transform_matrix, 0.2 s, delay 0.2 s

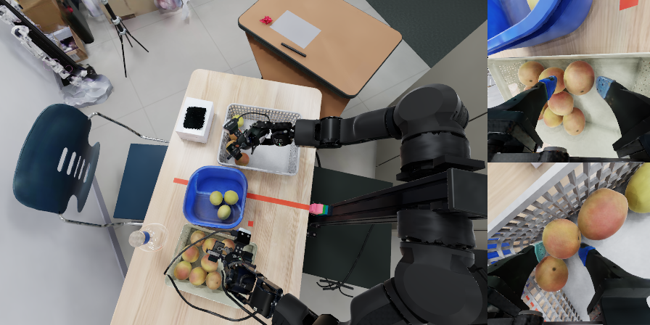R 407 -168 32, 39 -1 -92, -47 -86 -20, 48. L 357 194 50, 30 -27 -92, -93 14 -34, 62. Camera 314 132 850, 6 -29 -95, -98 -20 0
right matrix: 0.787 -0.475 0.393 0.407 -0.513 -0.858 -0.008 -0.168 0.341 -0.195 -0.919 0.032; gripper: 0.048
left matrix: -0.222 -0.928 0.298 0.357 -0.953 0.142 -0.268 0.194 0.207 -0.343 -0.916 0.050; gripper: 0.062

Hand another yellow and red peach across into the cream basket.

right matrix: 0.807 -0.411 0.423 0.402 -0.479 -0.876 0.063 -0.162 0.345 -0.254 -0.904 0.059; gripper: 0.018
left matrix: -0.207 -0.932 0.298 0.346 -0.937 0.102 -0.335 0.192 0.281 -0.349 -0.894 0.070; gripper: 0.064
